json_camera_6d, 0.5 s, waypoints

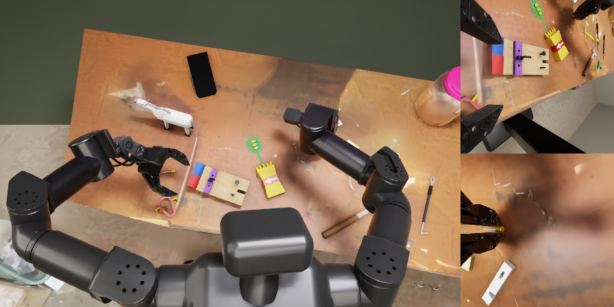R 333 -13 1380, 22 42 88, 45 -85 29, 10. L -151 90 1242, 66 45 60, -34 89 -31, 99. Camera 1315, 1 -32 -95
{"right": {"position": [0.333, -0.013, 1.380], "rotation": [-0.865, -0.330, 0.378, 0.449, -0.845, 0.290], "gripper": 0.010}, "left": {"position": [-0.151, 0.090, 1.242], "rotation": [0.677, 0.002, -0.736, -0.336, 0.891, -0.306], "gripper": 0.099}}

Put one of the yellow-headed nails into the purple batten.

{"right": {"position": [0.334, -0.034, 1.320], "rotation": [-0.865, -0.331, 0.377, 0.449, -0.846, 0.287], "gripper": 0.000}, "left": {"position": [-0.151, 0.090, 1.242], "rotation": [0.677, 0.002, -0.736, -0.336, 0.891, -0.306], "gripper": 0.100}}
